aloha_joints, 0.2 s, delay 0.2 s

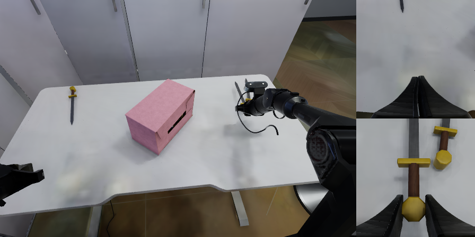R joints -6 107 -73 4 25 -6, 476 -331 64, 57 -6 -82, -6 -100 3, 22. L joints 43 40 -44 -31 65 39, 195 324 215, 70 9 -71, 12 -99 0, 0. Camera -15 -10 607, 65 -5 -76, -7 -100 0
[0.759, 0.692, -0.773, -0.536, 1.133, 0.677, 0.00, -0.112, 1.874, -1.271, 0.070, 0.438, -0.106, 0.22]

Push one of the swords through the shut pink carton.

[0.759, 0.692, -0.773, -0.536, 1.133, 0.677, 0.00, -0.200, 1.572, -1.019, 0.439, 0.746, -0.851, 0.00]
